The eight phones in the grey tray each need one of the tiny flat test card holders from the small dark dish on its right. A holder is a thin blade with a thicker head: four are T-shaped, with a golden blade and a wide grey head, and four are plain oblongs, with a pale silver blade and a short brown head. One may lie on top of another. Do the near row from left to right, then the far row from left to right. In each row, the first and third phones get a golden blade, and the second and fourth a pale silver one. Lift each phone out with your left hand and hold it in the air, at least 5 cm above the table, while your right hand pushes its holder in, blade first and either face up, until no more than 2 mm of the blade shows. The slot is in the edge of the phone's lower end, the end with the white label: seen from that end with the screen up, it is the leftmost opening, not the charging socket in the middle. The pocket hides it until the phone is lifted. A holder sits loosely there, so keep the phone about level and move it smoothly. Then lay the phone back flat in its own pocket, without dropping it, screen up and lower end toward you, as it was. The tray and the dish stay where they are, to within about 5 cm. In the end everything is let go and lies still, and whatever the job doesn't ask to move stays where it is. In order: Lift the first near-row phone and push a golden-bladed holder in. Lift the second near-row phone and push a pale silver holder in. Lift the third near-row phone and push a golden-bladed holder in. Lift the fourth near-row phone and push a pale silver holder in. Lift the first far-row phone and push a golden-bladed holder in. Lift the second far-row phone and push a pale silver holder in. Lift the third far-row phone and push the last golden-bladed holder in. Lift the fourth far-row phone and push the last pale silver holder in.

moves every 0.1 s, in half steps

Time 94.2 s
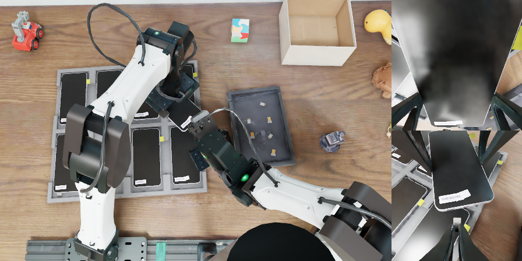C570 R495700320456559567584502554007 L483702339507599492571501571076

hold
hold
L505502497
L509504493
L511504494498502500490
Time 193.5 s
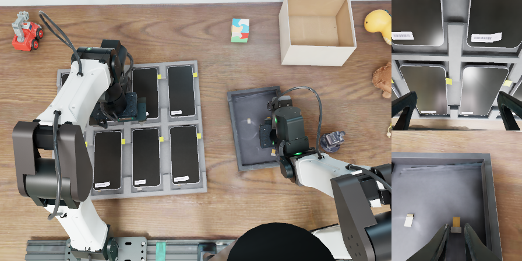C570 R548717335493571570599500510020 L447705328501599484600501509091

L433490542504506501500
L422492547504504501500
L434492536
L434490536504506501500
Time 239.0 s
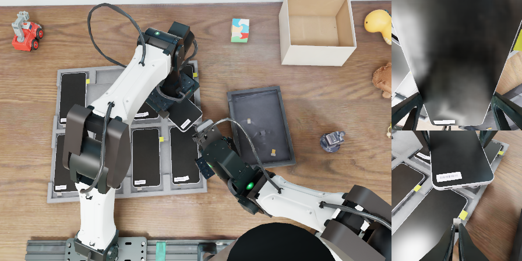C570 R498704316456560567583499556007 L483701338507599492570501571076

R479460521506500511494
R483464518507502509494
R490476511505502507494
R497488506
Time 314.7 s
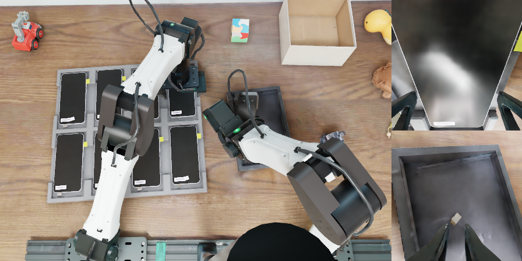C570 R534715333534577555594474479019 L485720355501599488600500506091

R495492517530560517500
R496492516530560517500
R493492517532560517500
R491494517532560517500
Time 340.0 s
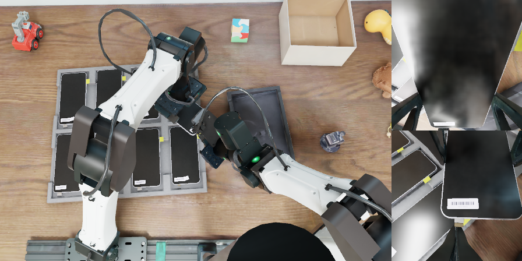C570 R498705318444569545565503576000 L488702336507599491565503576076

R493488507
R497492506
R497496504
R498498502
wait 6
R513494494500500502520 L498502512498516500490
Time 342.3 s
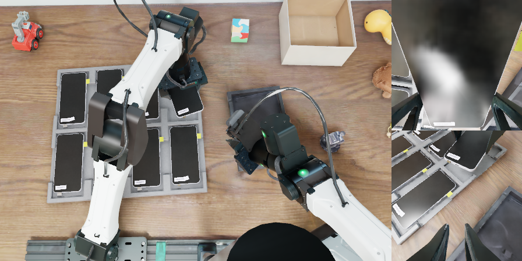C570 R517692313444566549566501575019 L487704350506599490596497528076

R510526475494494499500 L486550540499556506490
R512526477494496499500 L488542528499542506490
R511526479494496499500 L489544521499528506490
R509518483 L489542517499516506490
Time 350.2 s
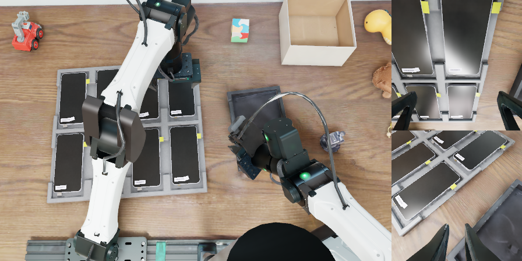C570 R518695310442568546564503576019 L481695350501599489600500507091

L492480489
L492478489
L493476493
L496476497
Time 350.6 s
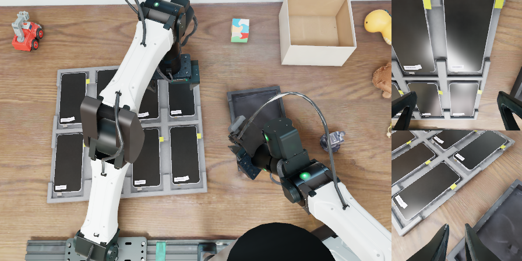C570 R518695310442568546564503576019 L481694349501599488600500506091

L498484500
L500496498
hold
hold
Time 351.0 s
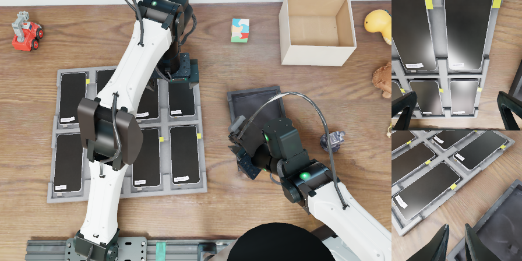C570 R518695310442568546564503576019 L480692348501599489600500506091

hold
hold
hold
hold
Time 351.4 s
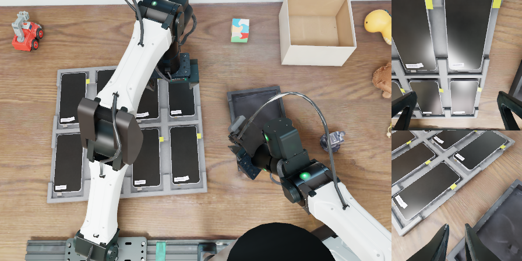C570 R518695310442568546564503576019 L480692348501599489600500506091

hold
hold
hold
hold
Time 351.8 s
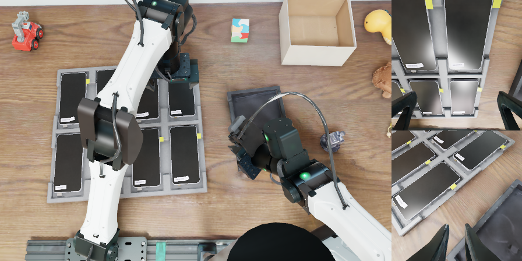C570 R518695310443568546564503576019 L480692348501599489600500506091

hold
hold
hold
hold
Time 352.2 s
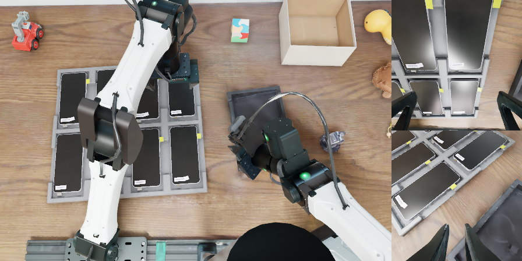C570 R518695310443568546564503576019 L480692348501599489600500506091

done
